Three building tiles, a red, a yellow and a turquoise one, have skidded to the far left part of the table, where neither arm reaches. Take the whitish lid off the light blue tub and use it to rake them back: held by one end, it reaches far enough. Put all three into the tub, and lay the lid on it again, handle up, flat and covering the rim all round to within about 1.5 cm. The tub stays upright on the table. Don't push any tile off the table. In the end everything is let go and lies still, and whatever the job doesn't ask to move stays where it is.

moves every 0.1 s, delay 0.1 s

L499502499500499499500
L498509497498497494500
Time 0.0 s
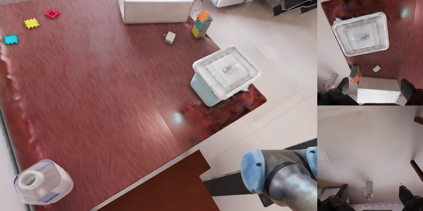C561 R760566420484588544407501464088 L589564357483587545407501464088

L496517494497494488500
L493525492495490482500
L491527490496487478500
L488528489497484473500
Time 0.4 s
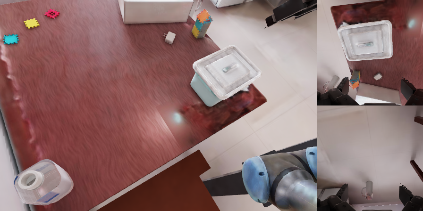C561 R760566420484588544407501464088 L587572355496591540413516454088

L486525489500483470500
L483520490502482470500
L480514490504481471500
L478508490506482473500
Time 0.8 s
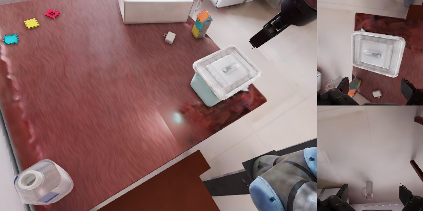C561 R760566420484588544407501464088 L582579351520588544436546438088

L478503491507484477500
L481500493507487483500
L487499496504492490500
L493500498502496495500
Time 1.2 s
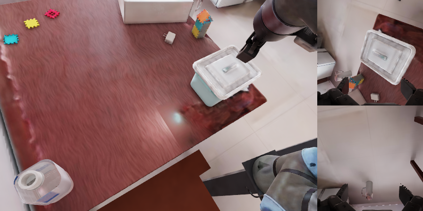C561 R760566420484588544407501464088 L575580348531578554459562434088

hold
hold
hold
hold
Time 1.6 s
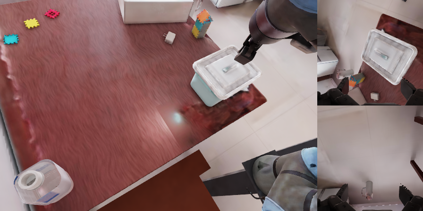C561 R760566420484588544407501464088 L574580348532577556462564433088

R498500501500499500500
R493499505499496499500
R485499510498492499500
R476498517497487498500
R466500522496483497500
R455501526495478496500
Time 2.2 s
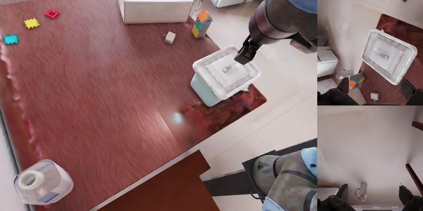C561 R753566425480590539412502452088 L574580348532577556462564433088

R443505529495475495500
R430510530495472494500
R415516528495470493500
R401522523495468493500
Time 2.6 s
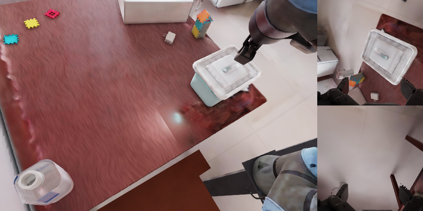C561 R729569435476594525433503426088 L574580348532577556462564433088

R387529514495467492500
R377538503496465492500
R368545489496465491500
R363552474497464491500
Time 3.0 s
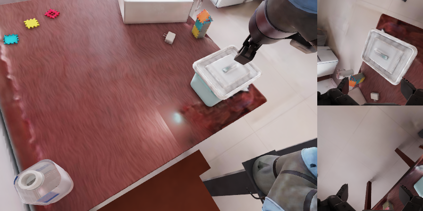C561 R692579438478597512465504406088 L574580348532577556462564433088

R361558457498465490500
R411540467499477494500
R415542457499478494500
R412547444500477494500
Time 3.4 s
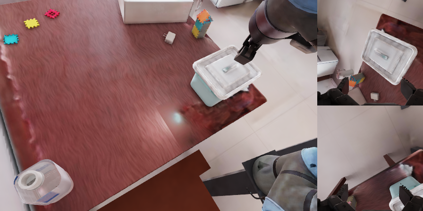C561 R650597425485599502502503400088 L574580348532577556462564433088

R420543448500479494500
R430543444501481495500
R432545436501480495500
R414562409501474493500
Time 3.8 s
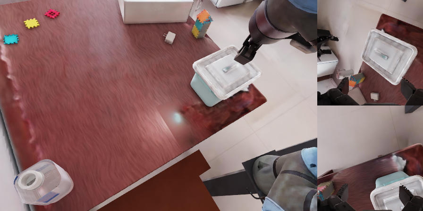C561 R618615402493600499532502405088 L574580348532577556462564433088

R433555417501478494500
R449547428501482495500
R464535445501487497500
R479522465501492498500
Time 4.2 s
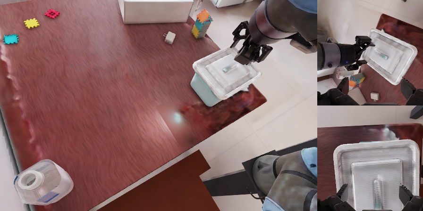C561 R598632374499600500554500416088 L574580348532577556462564433088

R491510485500497499500
R497503496
hold
hold
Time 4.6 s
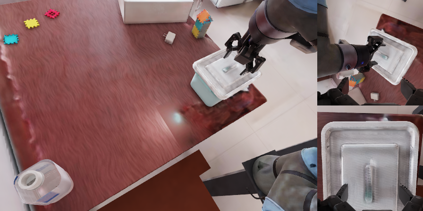C561 R596634371500600500556500417088 L574580348532577556462564433088

hold
R500502501500500500460
R499502501500499500460
R499502502500499500460
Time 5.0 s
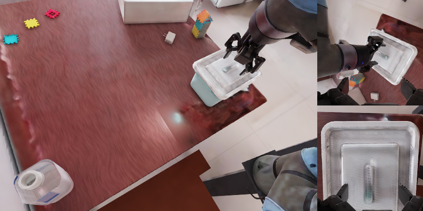C561 R596635371500600500556500417079 L574580348532577556462564433088

R499503502500499500465
R499502502500499500480
R499502502500499500490
R499502501
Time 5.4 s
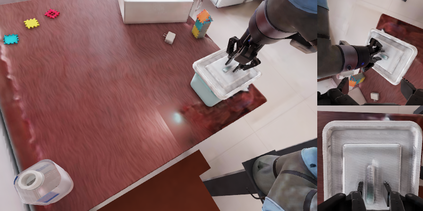C561 R595635371500600500557500418037 L574580348532577556462564433088

R500502501
R500502500
R500503500
R500503500
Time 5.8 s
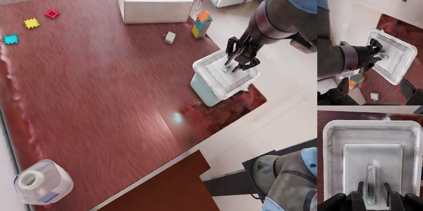C561 R595636371500600500557500418037 L574580348532577556462564433088

R500503500
R500503500
R500504500
R500504500
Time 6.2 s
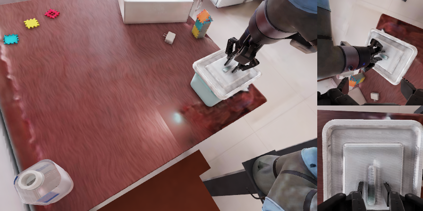C561 R595637372500600500557500418037 L574580348532577556462564433088

R500503500
R501503500
R501503500
R501504500
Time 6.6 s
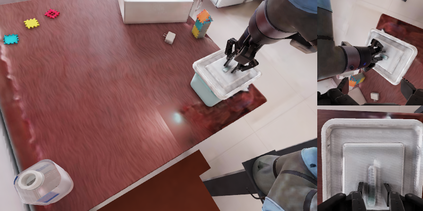C561 R595638372500600500557500418037 L574580348532577556462564433088

R500500500
hold
R500499500
hold
hold
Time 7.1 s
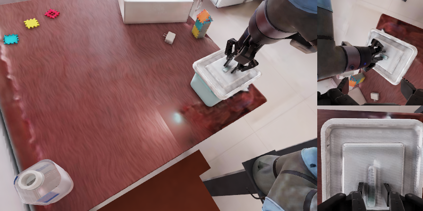C561 R595638372500600500557500418037 L574580348532577556462564433088

hold
R500500500500500500464
R500499500500500500464
R500499500500500500465
R501499500500500500480
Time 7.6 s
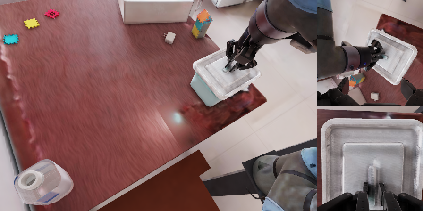C561 R595637372500600500557500418013 L574580348532577556462564433088

R501499500500500500487
R500498500500500500487
R500482500499499501487
R499466500
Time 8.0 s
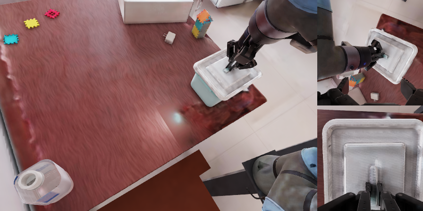C561 R595637371500600499558499418013 L574580348532577556462564433088

R497463500493496507490
R495472500489493511490
R494482500485491514490
R494483500486491514490
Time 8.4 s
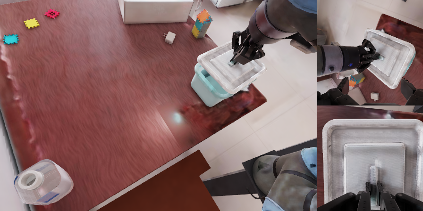C561 R594627371492599490562497422013 L574580348532577556462564433088

R494483500485491514490
R494482501485490514490
R494482500486490514490
R494483500486491514490
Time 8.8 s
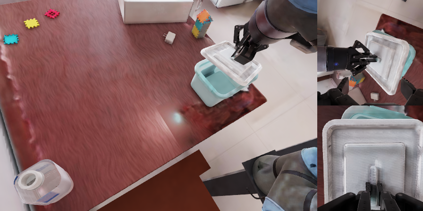C561 R591620371477592467573494432013 L574580348532577556462564433088

R494483500486491514490
R494482500485491514490
R494484500485491514490
R494484500485491514490
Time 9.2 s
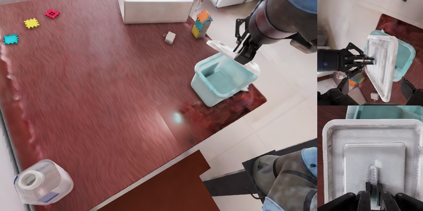C561 R590615371467581450580496440013 L574580348532577556462564433088

R491478496487491512490
R489471490488492512490
R484460478493495507490
R482455471496498503490
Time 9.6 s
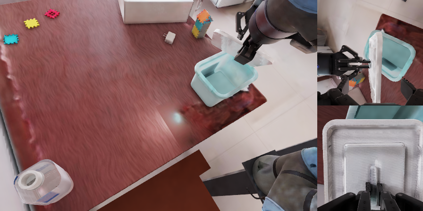C561 R586604368462564434587500450013 L574580348532577556462564433087

R481457469
R485464473
R491481484
R496491493
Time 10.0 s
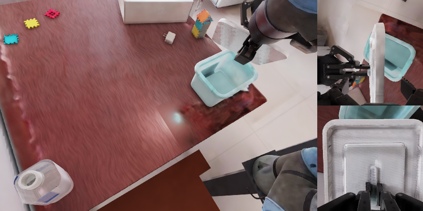C561 R581592359462564433587499450013 L574580348532577556462564433087

hold
hold
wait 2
L500500500500500500460
L500500500500500500460
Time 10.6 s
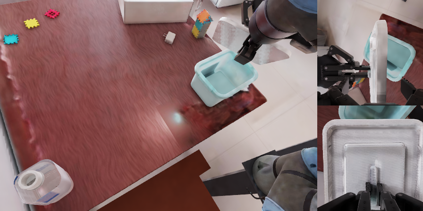C561 R580591358462564433587499450013 L574580348532577556462564433086

L500500500500500500460
L500500500500500500460
L500500500500500500460
L500500500500500500460
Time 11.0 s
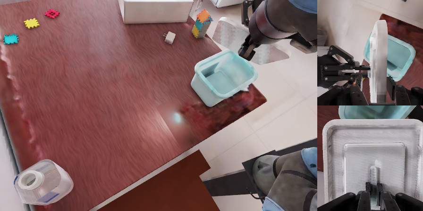C561 R580591358462564433587499450013 L574580348532577556462564433037

L500500500500500500471
L501499500500500500486
L501499500500500500487
L500499500500500500487
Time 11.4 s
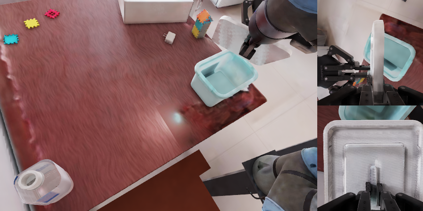C561 R580591358462564433587499450013 L574580348532577556462564433013

R500500500500500500529
R500500500500500500529
R503496505500500500529
R506492509500500500519
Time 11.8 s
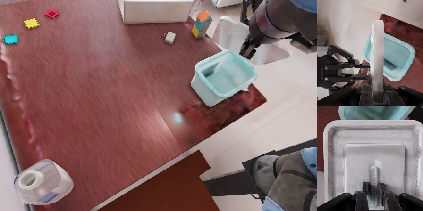C561 R580591358462564433587499450029 L574580348532577556462564433013

R518477510500500500507
R528465506
R536456504
R537458503
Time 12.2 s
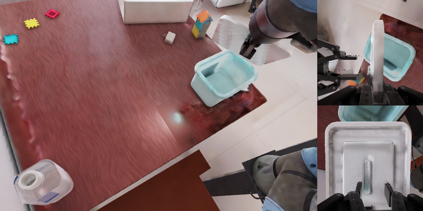C561 R588580361462564433587499450042 L574580348532577556462564433013

R524473502
R511487501
hold
hold
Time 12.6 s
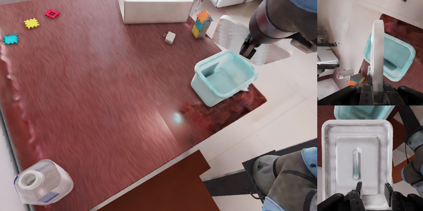C561 R594574362462564433587499450042 L574580348532577556462564433013

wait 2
L497500502
L487499509499497501490
L471497519499494502490
L453495529498491504490
L438494539498489505490
L423495547497486505490
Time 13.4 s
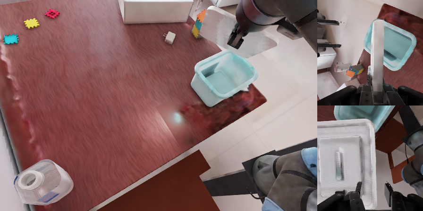C561 R594574362462564433587499450042 L563578355525578557465562430013

L411498556498482506490
L399503562498480506490
L390508567500477507490
L382514570501476506490
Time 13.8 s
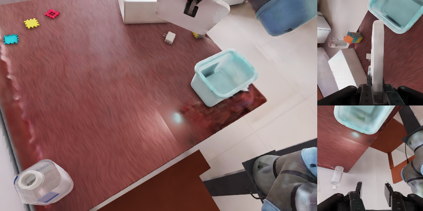C561 R594574362462564433587499450042 L530578375506581558477558422013

L379521571504473507490
L376529571505472506490
L379537567508471506490
L383543563510472506490
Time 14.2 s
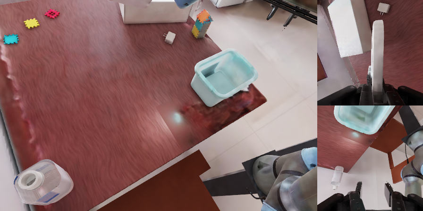C561 R594574362462564433587499450042 L480587403477577560502562421013

L390550556512472506490
L398554548513472505490
L408558539515473504490
L420560531516475504490
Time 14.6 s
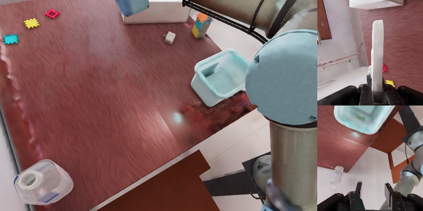C561 R594574362462564433587499450042 L443605421451565558523574437013

L432560523516477503490
L443557515516479503490
L455553508515482502490
L466547504514485503490
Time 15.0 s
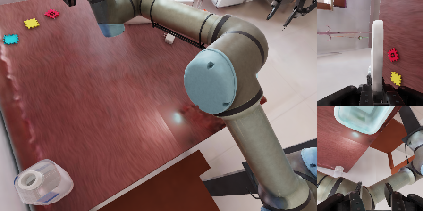C561 R594574362462564433587499450042 L420625427433551554533586461013

L475539501511488502490
L483530499509491502490
L491519500505495500490
L497509500503498500490
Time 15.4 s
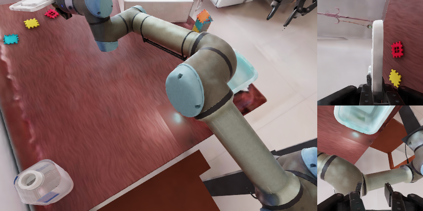C561 R594574362462564433587499450042 L413636427425543551535590475013

L499502500
hold
L500502500
L500502500
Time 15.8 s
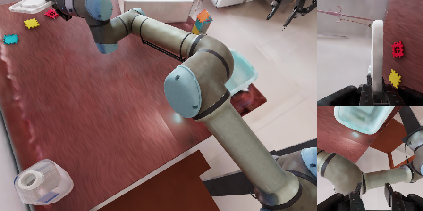C561 R594574362462564433587499450042 L413636427425542551535591476013

L500502500
hold
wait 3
L501508500499500499490
L502524501497500497490
